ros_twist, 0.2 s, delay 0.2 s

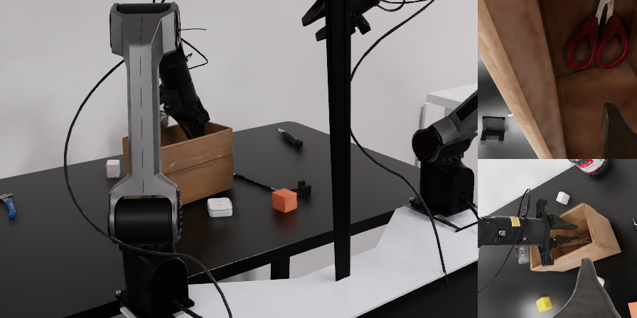R 227 -179 336, 64 49 -58, 0 -76 -65, 41. L 355 17 121, 12 -36 -93, 99 2 12, 21. Camera -781 664 531, 79 -52 -33, -55 -83 0

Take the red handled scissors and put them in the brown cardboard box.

right_twist: {linear: {x: 0.000, y: 0.000, z: 0.000}, angular: {x: 0.00, y: 0.00, z: 0.00}}
right_gripper: {position: 0.042}
left_twist: {linear: {x: -0.006, y: 0.020, z: 0.118}, angular: {x: 0.00, y: -0.02, z: -0.03}}
left_gripper: {position: 0.042}
